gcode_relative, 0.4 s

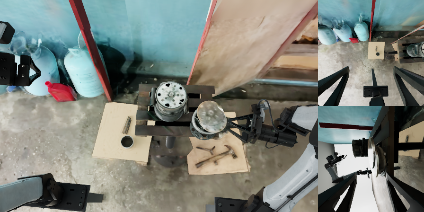R 276 -256 50, 24 95 -19, -3 -19 -98, 66. L 273 351 310, 48 -1 -88, -2 -100 0, 98. Camera 7 -26 760, 41 4 -91, 9 -100 0

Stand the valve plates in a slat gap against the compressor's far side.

T1 G91 G1 X2.2 Y11.2 Z0.0 A0.0 B-0.1 C2.6 S65.2
